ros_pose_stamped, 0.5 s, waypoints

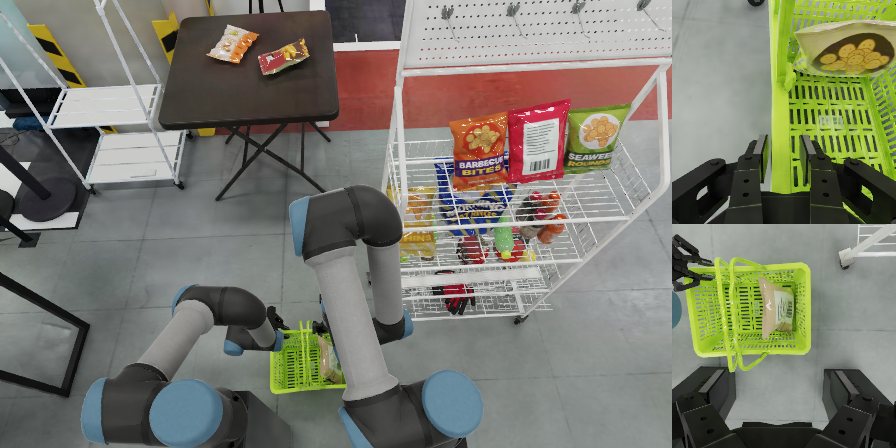R 289 -26 581, 0 3 -100, 0 -100 -3, 79. L 419 191 180, -9 -64 -76, -99 0 12, 26. Camera -107 -43 1907, 53 0 -85, -3 -100 -2
right_pose: {position: {x: 0.2893, y: -0.0258, z: 0.5814}, orientation: {x: -1.000, y: 0.000, z: 0.000, w: 0.014}}
right_gripper: {position: 0.0789}
left_pose: {position: {x: 0.4189, y: 0.1911, z: 0.1799}, orientation: {x: 0.679, y: -0.649, z: 0.201, w: 0.280}}
left_gripper: {position: 0.0263}

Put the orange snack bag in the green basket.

right_pose: {position: {x: 0.2793, y: -0.0577, z: 0.7555}, orientation: {x: -0.999, y: 0.047, z: -0.003, w: 0.004}}
right_gripper: {position: 0.0848}
left_pose: {position: {x: 0.4210, y: 0.1960, z: 0.1863}, orientation: {x: 0.677, y: -0.649, z: 0.206, w: 0.280}}
left_gripper: {position: 0.0480}
